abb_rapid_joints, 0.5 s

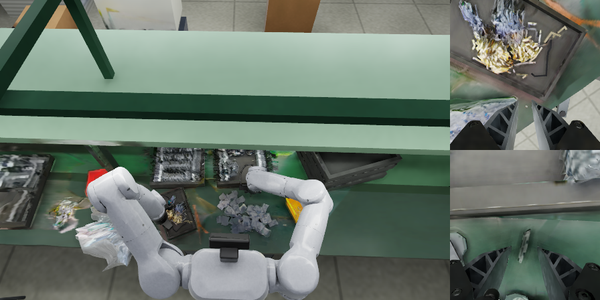R joints -7 -66 -35 -77 151 23 -43, 458 -108 21, 14 0 -99, 2 -100 0, 30. L joints 136 61 -77 -123 -109 11 -1, 247 317 104, 0 1 -100, -63 -78 0, 15. Camera -103 -2 1382, 52 3 -86, 4 -100 -1
T_ROB_R: MoveAbsJ [-6.8,-65.6,-35.0,-76.6,151.1,23.4,-42.5], vmax, fine, tool0;
T_ROB_R: g_MoveTo 29.7;
T_ROB_L: MoveAbsJ [135.9,60.6,-77.0,-122.9,-109.4,11.2,-1.4], vmax, fine, tool0;
T_ROB_L: g_MoveTo 15.4;

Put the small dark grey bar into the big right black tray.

T_ROB_R: MoveAbsJ [-8.1,-66.4,-35.3,-74.7,150.3,23.6,-41.3], vmax, fine, tool0;
T_ROB_R: g_MoveTo 29.9;
T_ROB_L: g_MoveTo 16.1;
